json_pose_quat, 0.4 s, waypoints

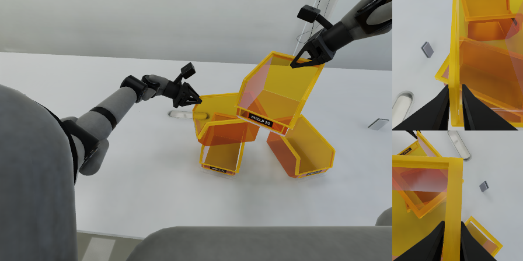R 597 -230 404, 34 51 -79, 82 -58 -1, 17. L 640 50 239, 13 -86 -49, -99 -15 -1, 13. Base. Camera 65 59 671, 70 0 -72, 0 -100 0
{"right": {"position": [0.597, -0.230, 0.404], "rotation": [0.154, -0.841, -0.433, -0.284], "gripper": 0.017}, "left": {"position": [0.640, 0.050, 0.239], "rotation": [0.325, 0.653, -0.567, 0.384], "gripper": 0.013}, "base": [0.000, 0.000, 0.000]}

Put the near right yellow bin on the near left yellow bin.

{"right": {"position": [0.622, -0.192, 0.405], "rotation": [0.150, -0.837, -0.445, -0.283], "gripper": 0.000}, "left": {"position": [0.639, 0.053, 0.238], "rotation": [0.326, 0.654, -0.565, 0.383], "gripper": 0.000}}
